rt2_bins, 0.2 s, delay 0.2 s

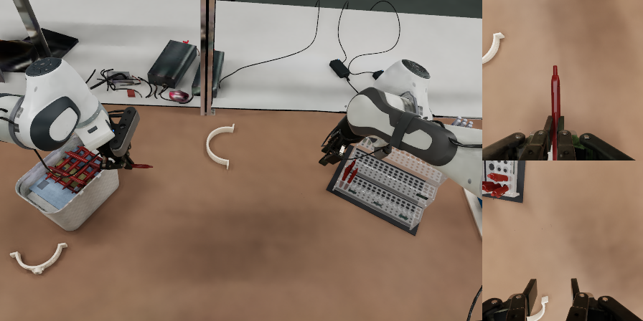R 588 -338 265, 0 29 -96, -93 34 11, 44. L 557 206 248, -1 -30 -95, -97 22 -6, 9. Camera -10 -6 1097, 57 -9 -82, -3 -100 9

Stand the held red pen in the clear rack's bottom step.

0 121 146 134 140 125 135 127 123 111 129 119 130 133 255
